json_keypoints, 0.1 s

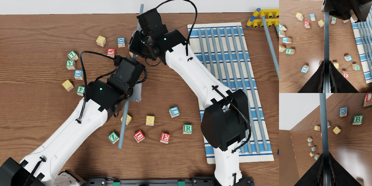R 471 43 183, 43 42 -80, -15 -84 -52, 12. L 317 62 202, 50 -15 -85, -13 -99 9, 12. Camera 17 31 925, 35 0 -94, -1 -100 0
{"right": {"points": [419.9, -8.0, 279.2, 473.5, 56.0, 191.6, 468.7, 29.5, 175.0]}, "left": {"points": [256.9, 80.1, 303.9, 314.9, 46.7, 203.0, 319.0, 78.0, 200.0]}}

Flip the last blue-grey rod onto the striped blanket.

{"right": {"points": [441.7, -22.6, 263.9, 479.9, 37.8, 166.9, 474.1, 21.7, 156.7]}, "left": {"points": [289.9, 69.4, 318.7, 326.4, 41.0, 207.5, 329.0, 60.7, 205.1]}}
